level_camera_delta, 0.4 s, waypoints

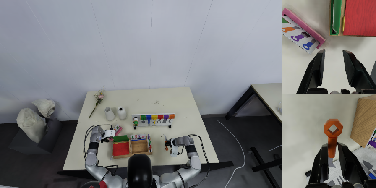R 170 1007 337, -47 87 18, -88 -47 0, 14. L -282 961 363, 23 97 4, 11 1 -99, 30. Camera 1076, -2 76 65, 100 3 0

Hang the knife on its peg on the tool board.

R507487517487540541486 L500500500500500500501
